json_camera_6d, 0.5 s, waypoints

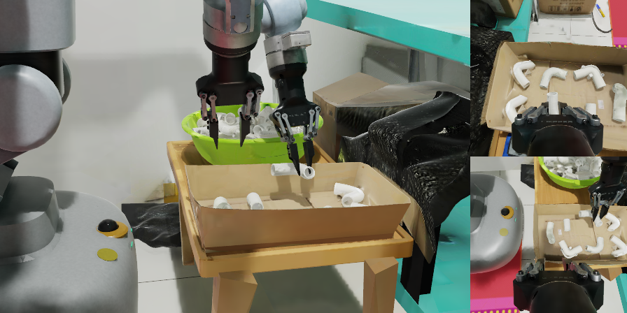R -10 -22 914, -2 73 69, 99 -8 12, 35. L 126 23 1110, 16 99 -2, -96 15 -22, 19. Camera 477, 0 -94 -33
{"right": {"position": [-0.010, -0.022, 0.914], "rotation": [-0.140, -0.682, 0.718, 0.990, -0.081, 0.117], "gripper": 0.035}, "left": {"position": [0.126, 0.023, 1.110], "rotation": [0.215, -0.053, -0.975, -0.964, 0.151, -0.220], "gripper": 0.019}}

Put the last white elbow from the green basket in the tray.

{"right": {"position": [-0.009, -0.022, 0.914], "rotation": [-0.139, -0.682, 0.718, 0.990, -0.080, 0.116], "gripper": 0.036}, "left": {"position": [0.128, 0.058, 1.117], "rotation": [0.214, -0.055, -0.975, -0.964, 0.151, -0.220], "gripper": 0.003}}
